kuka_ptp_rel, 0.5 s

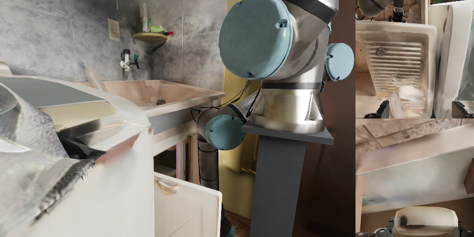R joints 131 31 63 -238 -136 35, 449 103 84, 90 -18 -40, 24 96 12, 73. L joints 72 -126 112 -102 -82 -17, 374 270 964, 45 0 -89, -1 100 0, 88. Camera -3 688 660, 53 -82 -20, -84 -54 0

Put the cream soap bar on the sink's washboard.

R: PTP_REL {A1 1.29, A2 -3.15, A3 8.31, A4 -7.36, A5 4.00, A6 -2.84}
R: GRIP(33.7)
